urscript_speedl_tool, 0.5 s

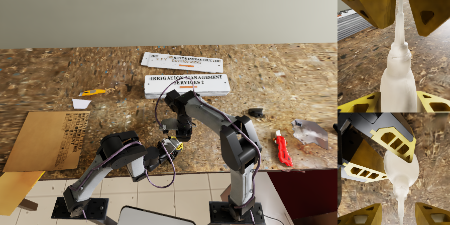R 71 811 441, 2 100 -1, 3 1 100, 29. L 52 880 439, 73 12 67, 66 12 -74, 28. Camera 914, 1 82 57, 100 -1 0

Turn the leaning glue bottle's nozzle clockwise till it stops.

speedl(in_tool([0.002, 0.001, 0.004, 0.00, -0.01, 0.00]), a=5) # right
rq_move(192) # right
speedl(in_tool([0.000, 0.000, 0.000, 0.00, 0.00, 0.00]), a=5) # left
rq_move(201) # left
